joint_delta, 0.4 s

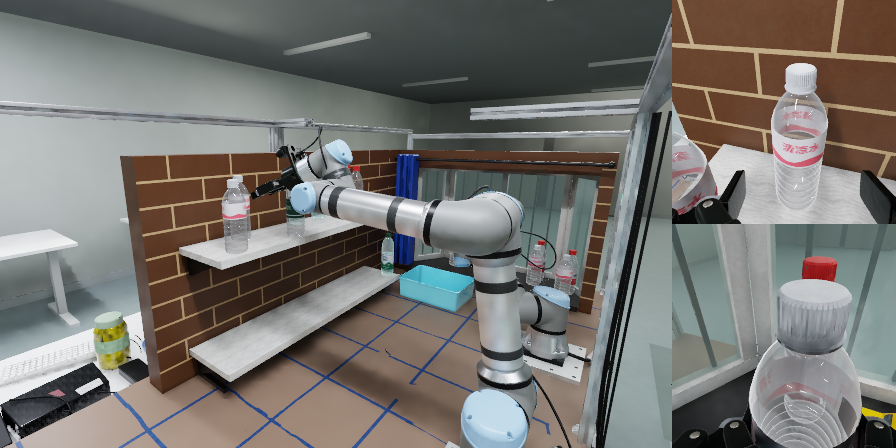R joints 38 -47 93 -200 -105 8, 569 -991 180, 33 -84 -43, -93 -36 0, 65. L joints -88 -100 -75 -32 102 -7, 748 323 617, 87 25 -42, 27 -96 0, 88. Camera -125 1032 774, 61 -76 -22, -78 -62 0

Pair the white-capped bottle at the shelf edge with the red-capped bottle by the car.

R488516485500497502460
